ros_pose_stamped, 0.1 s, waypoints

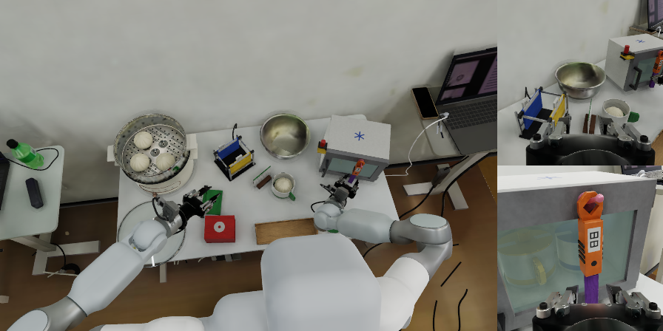R 542 -419 76, 65 -61 -44, -68 -73 1, 39. L 464 156 290, 61 -62 -50, -71 -71 1, 41. Camera 14 57 1409, 43 -3 -90, -11 -99 -2
right_pose: {position: {x: 0.5416, y: -0.4192, z: 0.0765}, orientation: {x: 0.792, y: -0.309, z: 0.490, w: 0.195}}
right_gripper: {position: 0.0394}
left_pose: {position: {x: 0.4645, y: 0.1559, z: 0.2899}, orientation: {x: 0.801, y: -0.329, z: 0.461, w: 0.195}}
left_gripper: {position: 0.0407}

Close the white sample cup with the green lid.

right_pose: {position: {x: 0.5421, y: -0.4192, z: 0.0773}, orientation: {x: 0.795, y: -0.312, z: 0.482, w: 0.197}}
right_gripper: {position: 0.0395}
left_pose: {position: {x: 0.4652, y: 0.1559, z: 0.2904}, orientation: {x: 0.801, y: -0.330, z: 0.461, w: 0.191}}
left_gripper: {position: 0.0415}
